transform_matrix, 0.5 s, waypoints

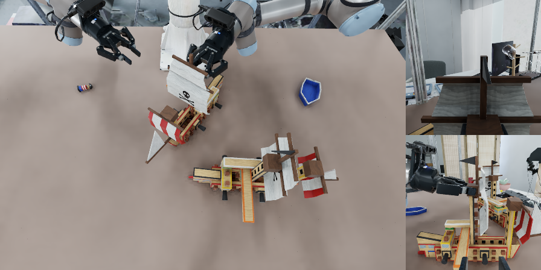R 277 -183 225, 55 76 -34, 81 -58 0, 43. L 403 24 261, 78 -58 -23, -60 -80 0, 41. Camera 803 7 704, -42 7 -91, 6 100 5
right matrix: 0.197 0.814 0.547 0.277 0.279 -0.581 0.765 -0.183 0.940 0.002 -0.342 0.225; gripper: 0.043
left matrix: 0.189 -0.598 0.779 0.403 -0.139 -0.801 -0.582 0.024 0.972 0.002 -0.234 0.261; gripper: 0.041

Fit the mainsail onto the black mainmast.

right matrix: 0.197 0.814 0.547 0.277 0.279 -0.581 0.765 -0.183 0.940 0.002 -0.341 0.225
left matrix: 0.187 -0.598 0.779 0.403 -0.139 -0.801 -0.582 0.023 0.972 0.001 -0.233 0.255; gripper: 0.001
